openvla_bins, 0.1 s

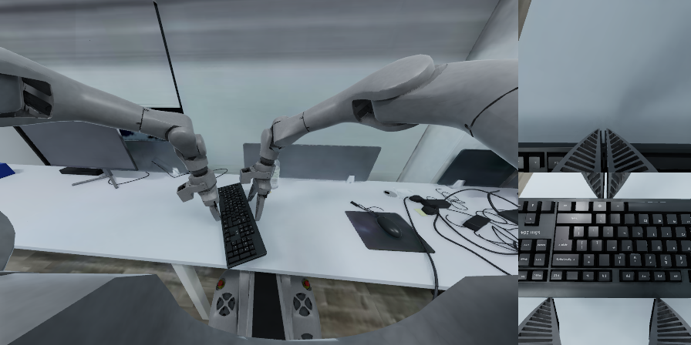R -28 170 677, -23 87 43, -31 -49 82, 119. L -181 200 638, 11 83 54, -32 -48 82, 4. Base. Camera 557, 0 -86 -51

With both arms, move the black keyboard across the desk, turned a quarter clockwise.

119 127 129 128 136 134 253 118 125 135 128 136 133 9 128 128 128
